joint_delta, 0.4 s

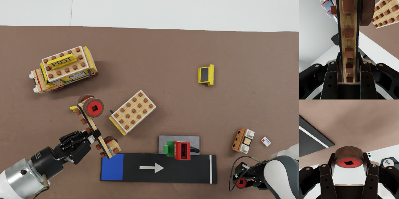R joints -30 -22 23 -156 23 104 10, 247 -371 78, -44 32 -84, -53 -84 -4, 52. L joints 0 -41 -22 -157 -108 136 -123, 442 159 305, 57 -76 -31, 31 56 -77, 32. Camera 450 10 878, 15 -2 -99, 0 -100 2

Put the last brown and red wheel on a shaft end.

R518327453556585323600460 L500500500500500500500468
